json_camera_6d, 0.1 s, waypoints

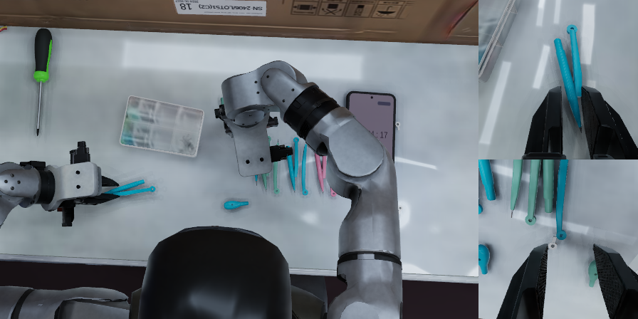R 12 -49 891, 1 19 98, -99 16 -3, 35. L -198 50 881, 71 8 70, 9 98 -20, 13. Camera 900, 0 -18 -98
{"right": {"position": [0.012, -0.049, 0.891], "rotation": [0.166, 0.968, -0.188, -0.986, 0.164, -0.025], "gripper": 0.035}, "left": {"position": [-0.198, 0.050, 0.881], "rotation": [0.703, -0.198, -0.683, 0.085, 0.977, -0.196], "gripper": 0.013}}

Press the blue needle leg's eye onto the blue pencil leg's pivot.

{"right": {"position": [0.014, -0.046, 0.893], "rotation": [0.158, 0.969, -0.189, -0.987, 0.156, -0.023], "gripper": 0.016}, "left": {"position": [-0.198, 0.049, 0.880], "rotation": [0.704, -0.188, -0.685, 0.078, 0.979, -0.188], "gripper": 0.000}}
